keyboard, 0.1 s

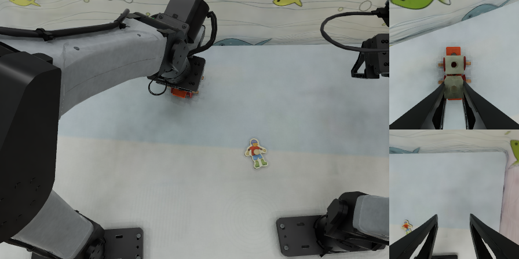R 353 428 314, -1 96 29, 100 0 4, 58. L -13 512 349, 12 91 40, 96 0 -29, 29. Camera 574, 3 92 40, 100 -3 0

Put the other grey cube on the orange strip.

L> x7
